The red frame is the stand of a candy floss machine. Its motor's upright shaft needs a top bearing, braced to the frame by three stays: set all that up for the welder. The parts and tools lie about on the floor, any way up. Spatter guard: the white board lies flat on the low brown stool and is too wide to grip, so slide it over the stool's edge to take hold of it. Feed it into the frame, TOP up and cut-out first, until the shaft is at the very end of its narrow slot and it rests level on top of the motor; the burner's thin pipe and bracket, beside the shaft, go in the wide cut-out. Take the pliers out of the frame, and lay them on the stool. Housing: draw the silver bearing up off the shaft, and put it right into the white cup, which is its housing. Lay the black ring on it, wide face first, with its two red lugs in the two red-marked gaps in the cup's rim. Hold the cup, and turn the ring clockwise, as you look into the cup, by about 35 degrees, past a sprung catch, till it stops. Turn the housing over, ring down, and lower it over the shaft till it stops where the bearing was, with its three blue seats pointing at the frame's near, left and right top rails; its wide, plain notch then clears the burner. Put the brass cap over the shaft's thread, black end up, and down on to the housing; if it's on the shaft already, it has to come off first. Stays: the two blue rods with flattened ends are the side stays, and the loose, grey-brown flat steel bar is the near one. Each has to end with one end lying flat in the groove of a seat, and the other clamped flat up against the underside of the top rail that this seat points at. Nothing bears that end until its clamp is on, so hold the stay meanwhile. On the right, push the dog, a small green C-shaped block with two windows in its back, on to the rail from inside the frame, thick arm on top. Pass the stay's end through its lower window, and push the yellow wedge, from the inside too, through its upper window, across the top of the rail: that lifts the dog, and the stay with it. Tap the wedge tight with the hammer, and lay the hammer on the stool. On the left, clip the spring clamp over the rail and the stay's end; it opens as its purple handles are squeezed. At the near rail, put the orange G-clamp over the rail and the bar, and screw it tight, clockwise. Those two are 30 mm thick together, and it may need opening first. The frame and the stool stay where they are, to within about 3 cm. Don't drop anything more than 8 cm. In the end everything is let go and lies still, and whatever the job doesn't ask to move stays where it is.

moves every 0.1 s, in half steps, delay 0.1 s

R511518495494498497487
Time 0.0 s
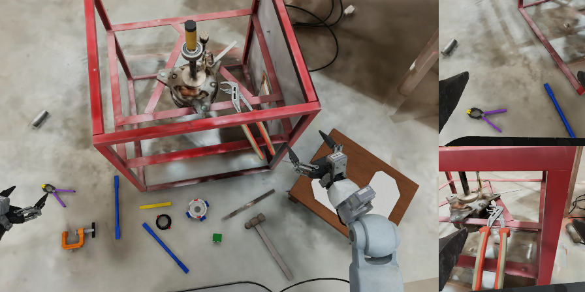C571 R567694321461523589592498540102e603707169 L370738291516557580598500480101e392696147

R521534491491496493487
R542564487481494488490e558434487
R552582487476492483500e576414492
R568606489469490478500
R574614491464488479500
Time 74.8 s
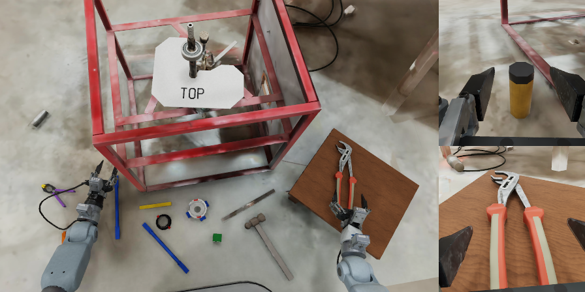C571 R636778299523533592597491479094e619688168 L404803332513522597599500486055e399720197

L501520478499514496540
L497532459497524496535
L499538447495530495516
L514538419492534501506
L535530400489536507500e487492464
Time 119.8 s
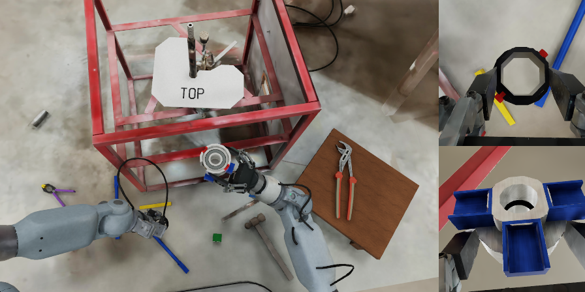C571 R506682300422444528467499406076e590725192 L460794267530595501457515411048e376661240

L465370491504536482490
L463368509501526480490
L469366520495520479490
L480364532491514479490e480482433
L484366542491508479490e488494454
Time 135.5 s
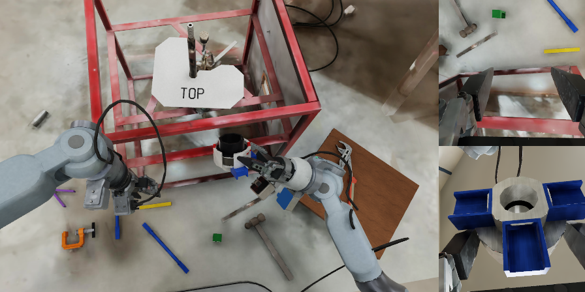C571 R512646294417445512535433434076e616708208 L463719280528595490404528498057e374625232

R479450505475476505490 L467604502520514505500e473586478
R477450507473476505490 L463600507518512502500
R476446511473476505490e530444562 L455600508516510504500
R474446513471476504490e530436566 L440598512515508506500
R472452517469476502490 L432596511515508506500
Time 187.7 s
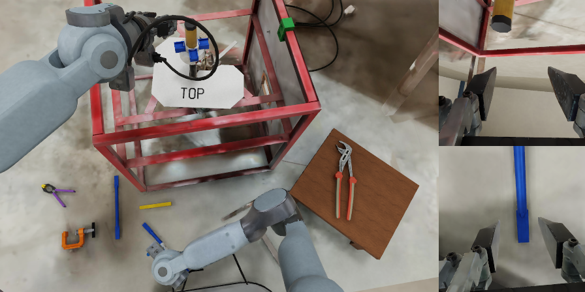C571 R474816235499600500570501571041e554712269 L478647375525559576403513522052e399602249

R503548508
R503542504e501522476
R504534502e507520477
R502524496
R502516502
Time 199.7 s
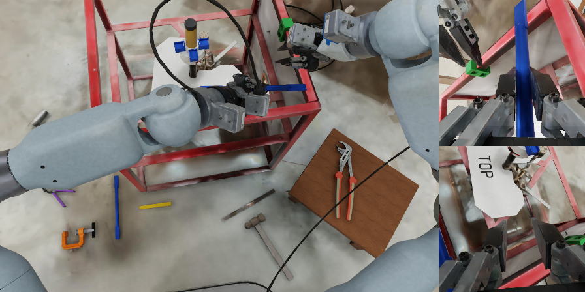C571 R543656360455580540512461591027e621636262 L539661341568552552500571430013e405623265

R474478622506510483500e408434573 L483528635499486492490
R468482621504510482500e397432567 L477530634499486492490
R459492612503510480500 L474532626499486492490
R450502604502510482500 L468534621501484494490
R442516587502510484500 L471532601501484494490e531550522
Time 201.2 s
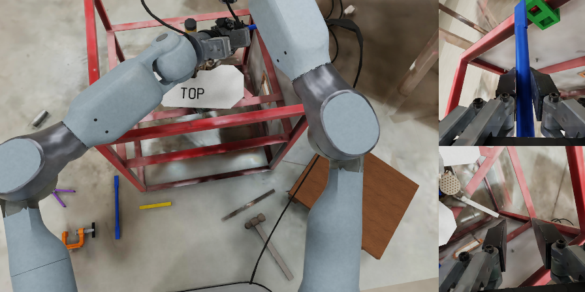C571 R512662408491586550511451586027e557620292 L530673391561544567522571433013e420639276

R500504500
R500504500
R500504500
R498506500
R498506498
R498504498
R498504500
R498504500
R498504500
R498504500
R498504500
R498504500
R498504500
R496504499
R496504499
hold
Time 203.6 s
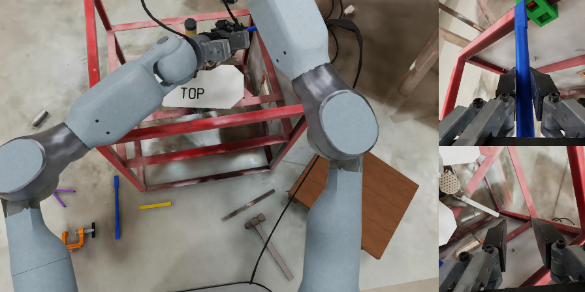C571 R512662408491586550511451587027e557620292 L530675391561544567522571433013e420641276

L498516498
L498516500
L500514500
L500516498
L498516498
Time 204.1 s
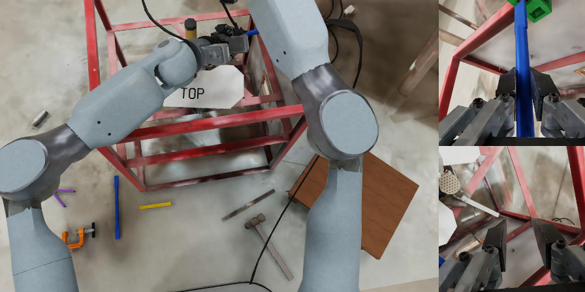C571 R512662408491586550511451587027e557620292 L530679391561544566522571433013e420642276

L498516498
L500518498
L498516498500500502490
L500516498
L502514498e500518500
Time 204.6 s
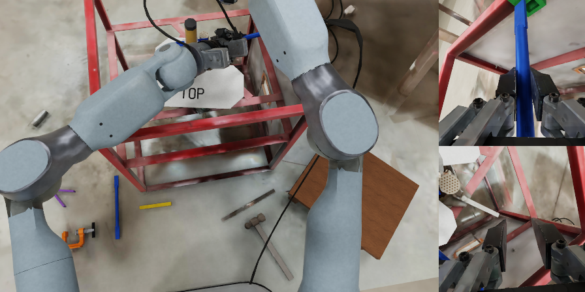C571 R512662408491586550511451587027e557620292 L530682391560544566522571433013e420644277

L502516496500502500490e500522500
L504516497
L502514498
L500512500
L506506499500502500490
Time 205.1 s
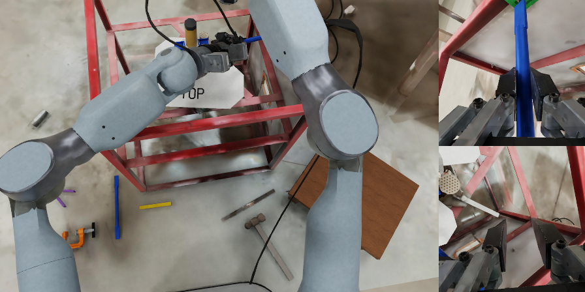C571 R512662408491586550511451587027e557620292 L530686391561544566521571433013e421647277

L512502502500504498490
L512502504500502500490
L507506505
L510504503499500504490
L509502505
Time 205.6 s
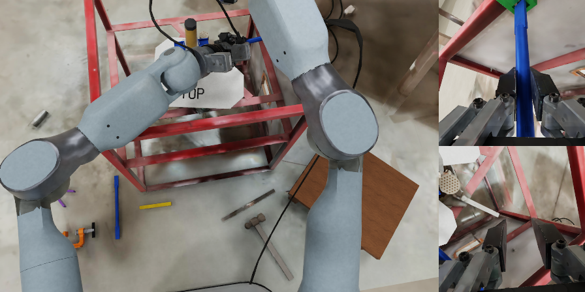C571 R512662408491586550511451587027e557620292 L533687391562544565520571433013e423648277

L509500505
L509496505500502498490
L506498503e506510501
hold
hold
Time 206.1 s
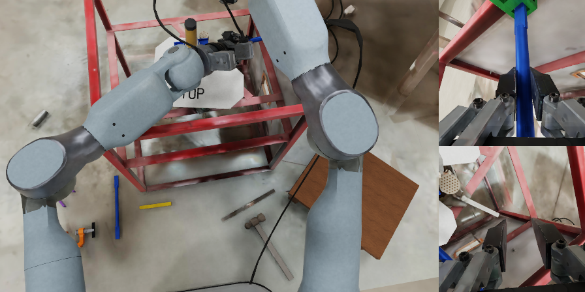C571 R512662408491586550511451587027e557620292 L535687392562544565520571432013e425648278

hold
hold
L505500505500504502490
L509500511500510500490
L508498515500510500490
L500500516500508500490
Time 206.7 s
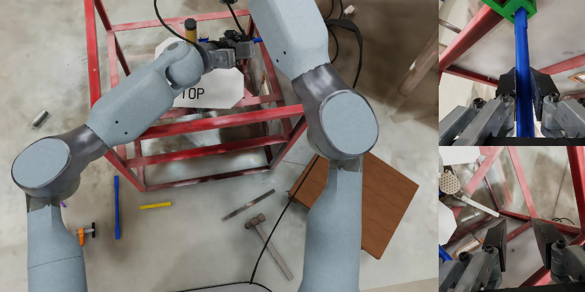C571 R512662408491586550511451587027e557620292 L537687393565544561516571431013e427649279

L500500514502510500490
L496500516502512500490
L494502515500510500490
L494502517500510498490
L496502512
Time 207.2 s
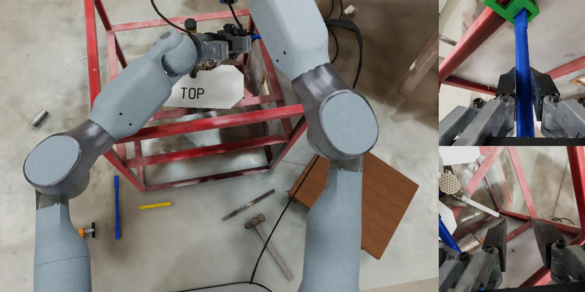C571 R512662408491586550511451587027e557620292 L537687396572544554509571430013e432649280

L495502507
hold
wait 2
L502500500
L506500501
L508500501
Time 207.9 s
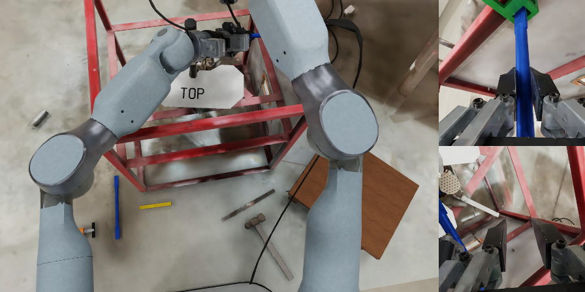C571 R512662408491586550511451587027e557620292 L537687397573543553509571430013e433649280

L508500503
L504502502
L502502500501500496490
L502504500
L500506500501500494490
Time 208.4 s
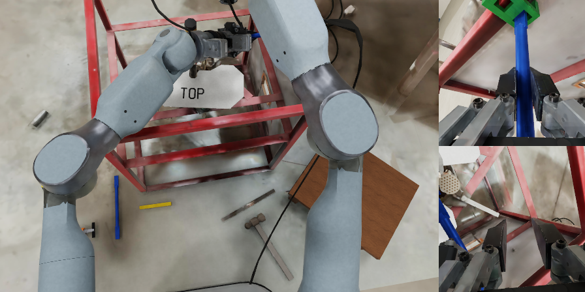C571 R512662408491586550511451587027e557620292 L538688397573542553509571430013e435650280

L500504500501500494490
L498506500501500494490
hold
hold
hold
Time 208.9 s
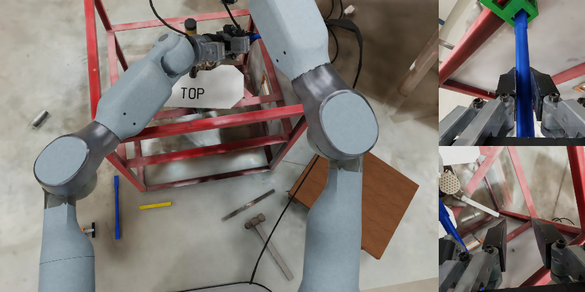C571 R512662408491586550511451587027e557620292 L538689397575539554512571431013e434652280

hold
hold
hold
L500502500
L500502500500500498490
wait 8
L500502500500500500520
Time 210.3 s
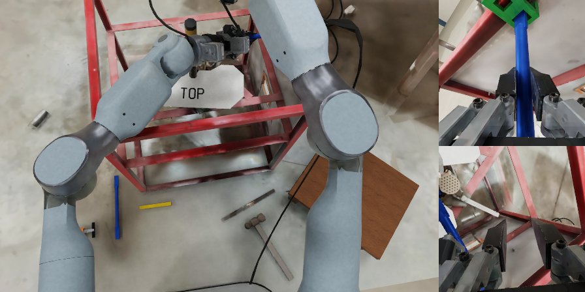C571 R512662408491586550511451587027e557620292 L538689397575538554513571431013e433653280

L500502500500500500520
L489494491500500500517
L476484483500500500505
L479466475
L494450469
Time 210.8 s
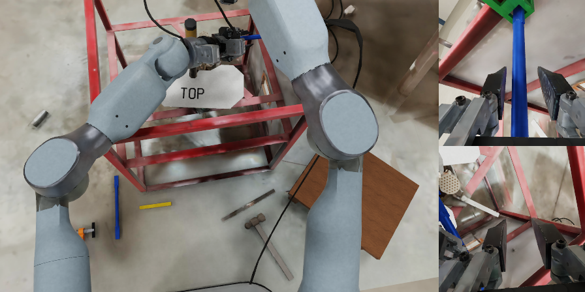C571 R512662408491586550511451587027e557620292 L535688395575539554513571431031e429652279

L505440464
L503440464
L503460478
L505482491e494502497
L502496498e500508500
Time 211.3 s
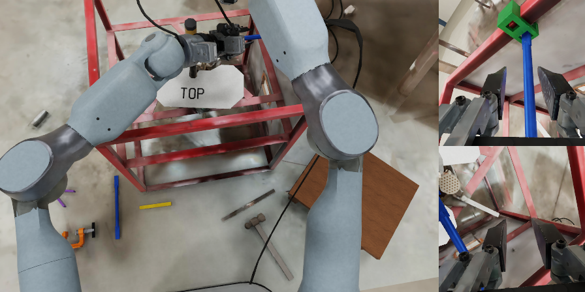C571 R512662408491586550511451587027e557620292 L534678389575538554513571431031e421648277

hold
hold
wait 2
L492498499507500505508
L484498496513500510508
L471496490522502517506
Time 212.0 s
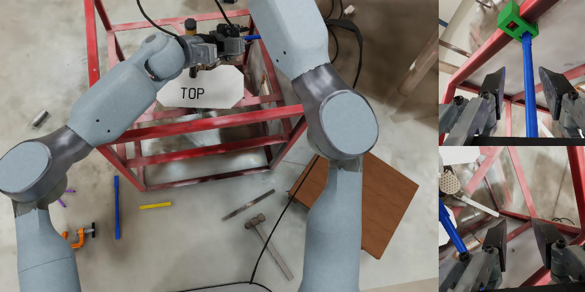C571 R512662408491586550511451587027e557620292 L533678389574538555512574433036e419648276

L464492485531502522500
L460494483531504522500
L467496478527504522500
L464496481526504519500
L464494479526504517500e458494478
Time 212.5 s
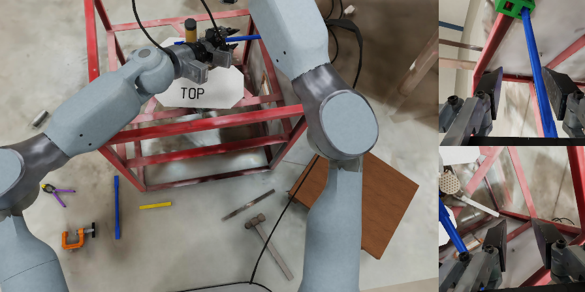C571 R512662408491586550511451587027e557620292 L523677386568536564496589454039e409644272

L458496480526504519500e459498477
L460496479524506517500
L458496480522506517500
L452494482522506517500
L450492481522508517500
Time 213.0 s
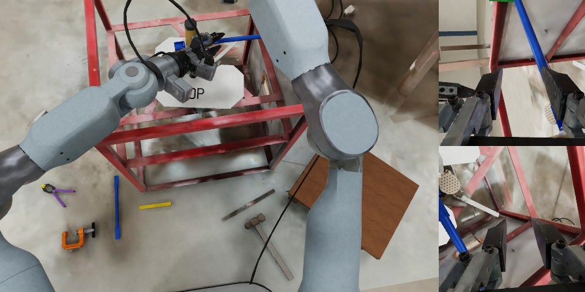C571 R512662408491586550511451587027e557620292 L511676382565532569479595476039e399642265

L446494481522508517500
L442494482522510517500
L440494482520510517500e456506462
L429494485520510517500e455508458
L428492483520512517500
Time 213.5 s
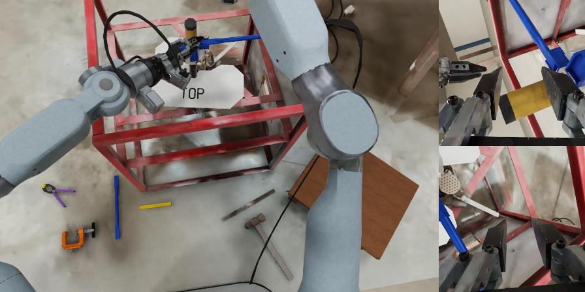C571 R512662408491586550511451587027e557620292 L496674378566528570463593498039e388640256

L415492483520512519500
L406486482521514521500
L388484479521516523500
L372484477521516525500e454510436
L370482477517514522500e460514438
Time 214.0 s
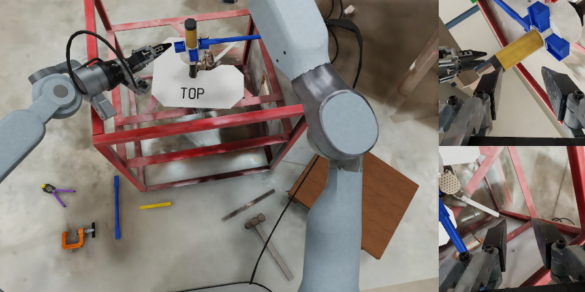C571 R512662408491586550511451587027e557620292 L472672371571529564447582522039e377639243

L382482475514512516500
L399488473512510516500
L407490472510508515500
L415494469508508513500
L420498467508508513500
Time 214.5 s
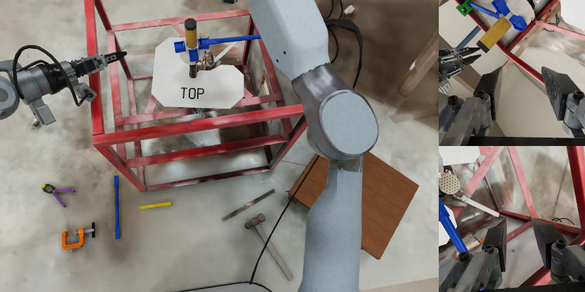C571 R512662408491586550511451587027e557620292 L446670363573533560438569538039e369640230

L422506466506508513500
L424508462504508513500
L429514459504506513500
L433518455504506513500
L444530450502508512500
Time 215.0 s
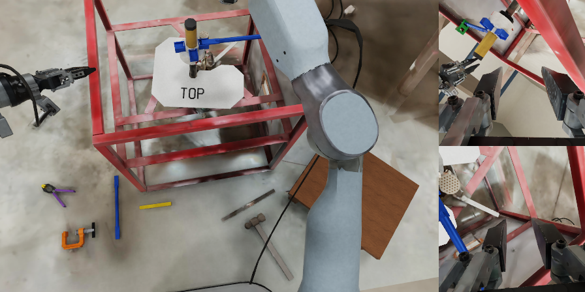C571 R512662408491586550511451587027e557620292 L427673353573539556433558546039e366640220

L452536447500508512500e491490463
L461546445500510512500e492492465
L469554442500510512500
L482572439498512514500
L490582434498516514500
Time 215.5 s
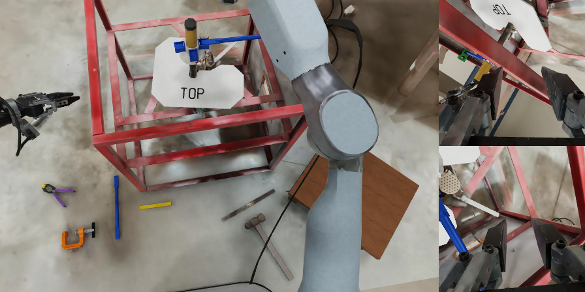C571 R512662408491586550511451587027e557620292 L416685339572548550431549553039e363640211

L503600430496520514500
L506614426496520516500
L516620425496522516500
L522616426496524514500
L528614427496524512500
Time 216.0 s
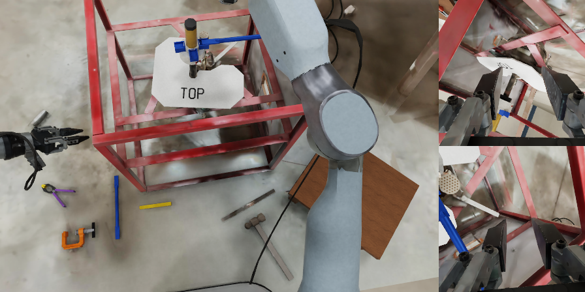C571 R512662408491586550511451587027e557620292 L416708323572558538434540563039e362643206

L530612427498522512500
L529602433499520510500
L528588443499516508500
L526586451499516508500e499522504
L530586452501518508500e501524510
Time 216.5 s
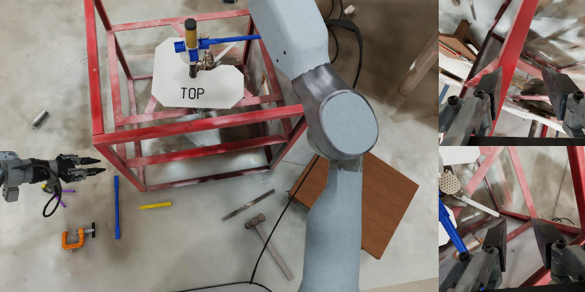C571 R512662408491586550511451587027e557620292 L422734307571565525443533575039e362646206

L532584458503518508500
L533584460501518508500
L535584464501518508500
L530584468503518510500
L530584472503518510500
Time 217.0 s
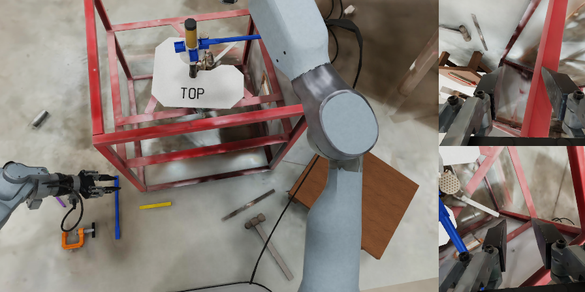C571 R512662408491586550511451587027e557620292 L430758296568571515454526585039e363651213

L531582476503518508500
L529584480505518509500e513536538
L526586483507518511500e515542536
L530586488507516509500
L532582490507516509500
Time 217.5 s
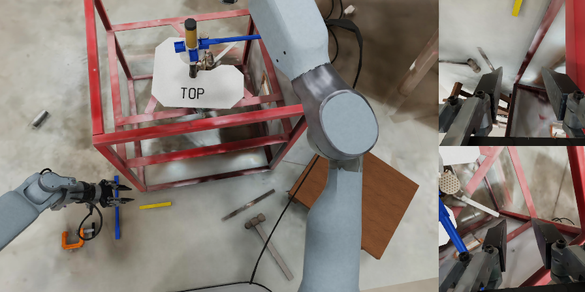C571 R512662408491586550511451587027e557620292 L437777292564576509466518592039e366658221

L528582489507516511500
L526582489507516511500
L525580491509514509500
L523580493509514509500
L523580493507514509500
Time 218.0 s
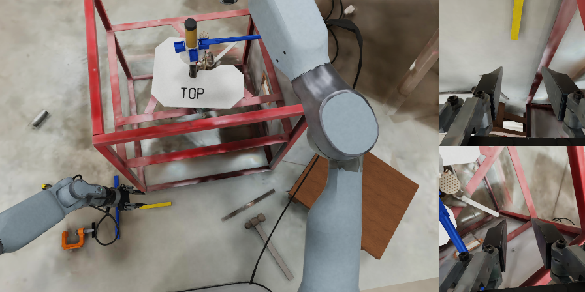C571 R512662408491586550511451587027e557620292 L445796291559581507478507597039e372667233

L525578495507514509500
L521564497505508507500e528546518
L520550499e523540511
L514534504
L512524504502502502500
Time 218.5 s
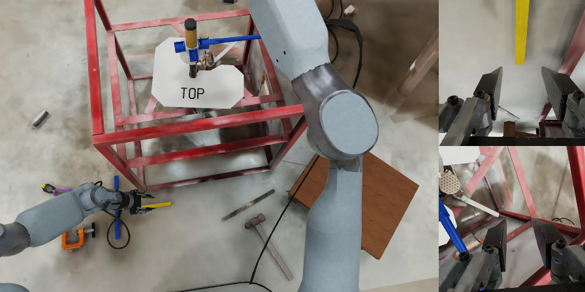C571 R512662408491586550511451587027e557620292 L451814289554584506487501599039e380677239

L504512502
L500504500
L498502502
L498502502
L498502500
L498502500
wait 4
L502516500
L508530499
